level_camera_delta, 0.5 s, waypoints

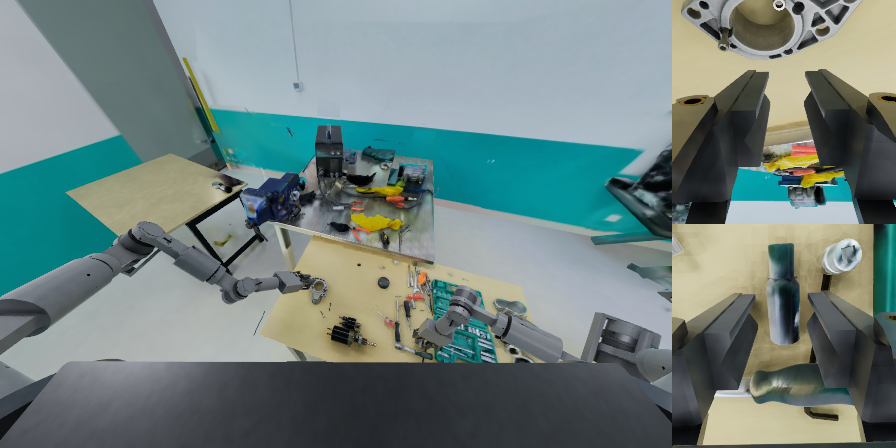R 364 938 214, 1 100 2, 89 0 -46, 29. L -134 836 459, 48 74 47, -70 0 71, 20. Base. Camera 959, -1 71 71, 100 1 0

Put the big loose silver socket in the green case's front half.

R499503499500500500501 L500500500500500500501 B500500500
